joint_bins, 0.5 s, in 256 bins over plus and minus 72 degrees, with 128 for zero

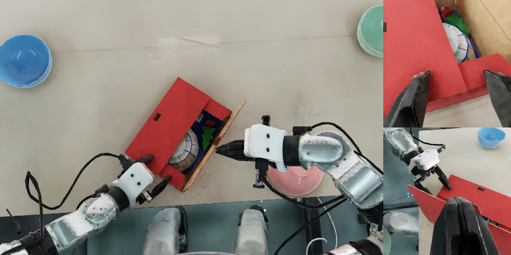R joints -52 -78 13 -27 79 46 46, 230 -45 233, 12 90 -43, 99 -13 -1, 0. L joints -35 96 -65 -44 -65 1 8, 222 77 71, 54 -67 -52, -78 -63 -1, 53. Camera 140 12 826, 22 -1 -98, -5 -100 0

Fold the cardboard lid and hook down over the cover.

120 134 135 133 122 130 130 0 128 128 128 128 128 128 128 166
